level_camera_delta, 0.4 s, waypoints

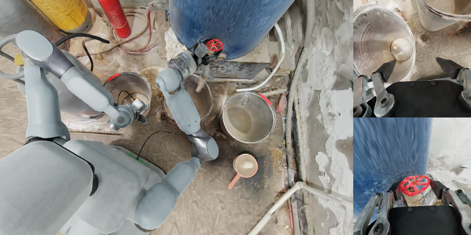R 183 678 468, 74 14 65, 66 0 -75, 68. L -220 956 207, 3 96 26, 72 16 -67, 101. Camera 1325, 0 98 18, 100 0 0

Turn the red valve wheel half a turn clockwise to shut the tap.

R502499501501500500522 L500500500500500500501
